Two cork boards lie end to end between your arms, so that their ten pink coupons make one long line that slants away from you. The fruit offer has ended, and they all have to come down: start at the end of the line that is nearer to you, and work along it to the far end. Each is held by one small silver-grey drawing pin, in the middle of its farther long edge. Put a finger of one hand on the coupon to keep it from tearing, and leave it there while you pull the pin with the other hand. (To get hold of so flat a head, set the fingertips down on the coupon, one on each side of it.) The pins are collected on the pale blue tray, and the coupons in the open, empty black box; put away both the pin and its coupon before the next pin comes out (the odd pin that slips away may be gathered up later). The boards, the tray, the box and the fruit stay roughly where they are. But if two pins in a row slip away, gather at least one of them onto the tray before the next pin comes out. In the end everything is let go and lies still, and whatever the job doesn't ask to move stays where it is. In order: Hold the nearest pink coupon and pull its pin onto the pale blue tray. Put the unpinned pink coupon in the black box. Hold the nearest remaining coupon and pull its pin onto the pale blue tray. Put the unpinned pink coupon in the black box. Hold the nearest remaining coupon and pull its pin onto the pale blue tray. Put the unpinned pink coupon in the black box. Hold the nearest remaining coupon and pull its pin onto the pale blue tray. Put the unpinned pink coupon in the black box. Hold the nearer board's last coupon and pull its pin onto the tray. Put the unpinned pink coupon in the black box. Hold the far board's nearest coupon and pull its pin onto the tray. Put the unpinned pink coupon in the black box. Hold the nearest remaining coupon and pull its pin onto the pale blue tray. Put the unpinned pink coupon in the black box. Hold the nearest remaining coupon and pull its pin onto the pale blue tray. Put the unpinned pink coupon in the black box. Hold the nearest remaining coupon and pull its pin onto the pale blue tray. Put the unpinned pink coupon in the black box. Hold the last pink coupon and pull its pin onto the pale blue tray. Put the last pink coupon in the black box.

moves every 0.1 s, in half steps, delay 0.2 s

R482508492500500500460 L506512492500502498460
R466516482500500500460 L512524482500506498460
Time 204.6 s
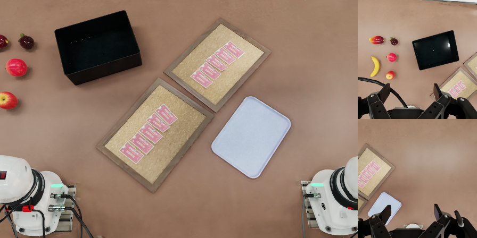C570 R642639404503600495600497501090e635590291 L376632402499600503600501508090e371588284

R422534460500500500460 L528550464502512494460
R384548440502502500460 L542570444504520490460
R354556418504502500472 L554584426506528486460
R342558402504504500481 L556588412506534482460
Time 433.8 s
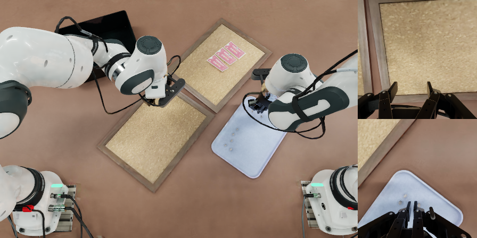C570 R575749350501600500600499509010e618593295 L476746360500600499434499425065e408603303

R424512634498434500500
R422534638496434498500
R418546640494436498500
R418554636494444500500
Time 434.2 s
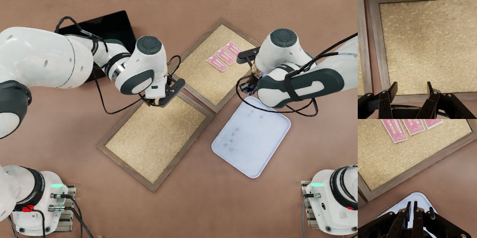C570 R566742365500600503593499536010e617594298 L476746360500600499434499425065e408603303

R418554636494450500500
R430558618494462500500
R440562602494472500500
R456562574494482502500
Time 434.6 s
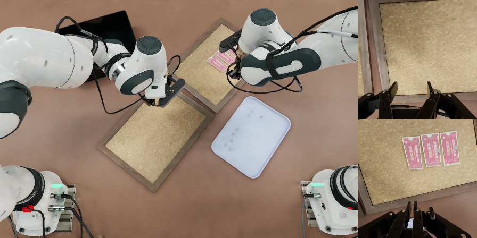C570 R555744385501600502579498561010e610602311 L476746360500600499434499425065e408603303

R470560552494488502500
R482552534496492502500
R490542522496494502500
R494536516496494502500
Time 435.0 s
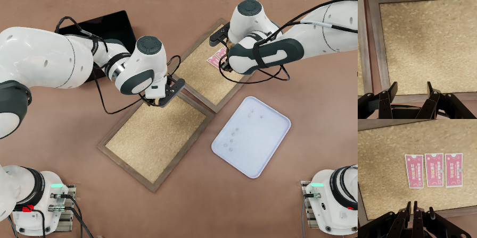C570 R549748393501600501576498565010e607608318 L476746360500600499434499425065e408603303

R496532514496496502500
R498532512496496502500
R498532512496496502500
R498530510496496502500
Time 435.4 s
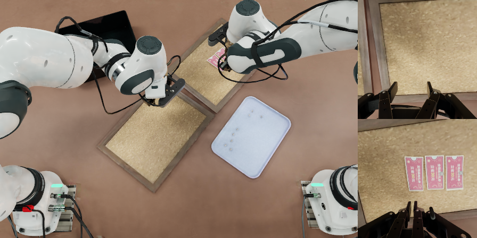C570 R549748393501600501575498566010e606609320 L476746360500600499434499425065e408603303

R496524510
R496516506
R494504504
R496496500
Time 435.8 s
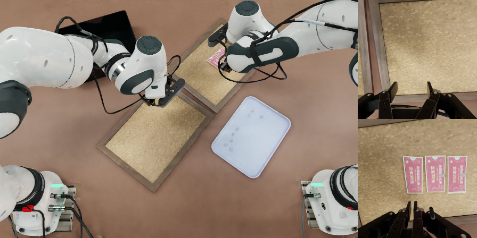C570 R549753395501600499574500567010e606612322 L476746360500600499434499425065e408603303

R498492498
R500492496
R502494496
R504494496
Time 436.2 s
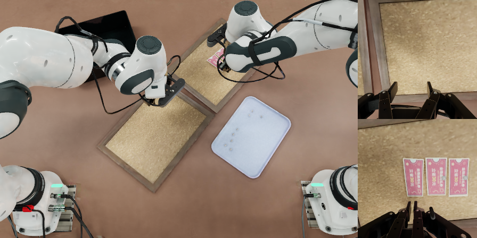C570 R548753395500600499574500567010e606613323 L476746360500600499434499425065e408603303

R504494496
R504494496
R504494496
R504494496
R506506492
R508520488500504500500
R510530486500506500500
R510534486500508500500
R508532492500508500500
R504528498502508500500
